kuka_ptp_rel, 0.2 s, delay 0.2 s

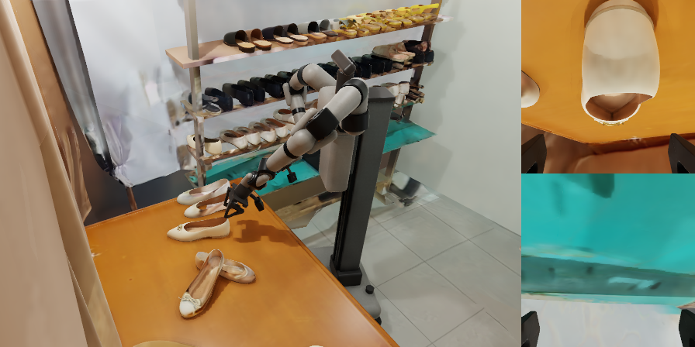R joints -36 59 -115 -114 -91 66 -68, 214 -262 102, 40 -46 -79, 75 66 0, 79. L joints -86 47 -114 -99 -63 6 -28, 449 200 247, 61 1 -80, -1 100 1, 68. Camera 427 1343 1191, -8 -82 -56, -100 9 0

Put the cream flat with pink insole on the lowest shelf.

R: GRIP(79.0)
L: PTP_REL {A1 0.63, A2 0.66, A3 0.71, A4 -0.11, A5 -0.87, A6 -0.48, A7 -0.10}
L: GRIP(69.3)
